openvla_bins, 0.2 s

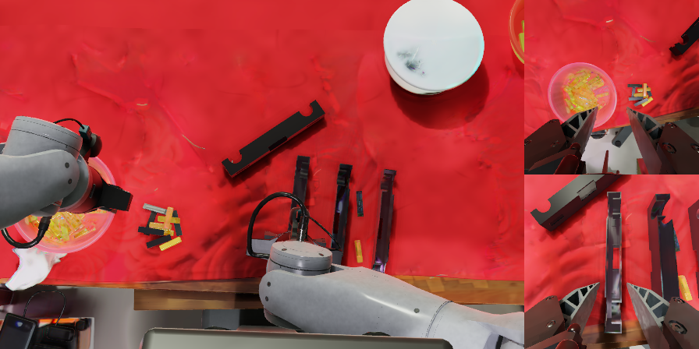R 50 107 1059, 4 -12 99, 99 13 -3, 39. L -247 41 967, 0 18 98, 96 26 -5, 44. Camera 1086, 0 -19 -98

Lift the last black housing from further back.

128 123 117 128 128 128 134 161 114 134 135 136 154 136
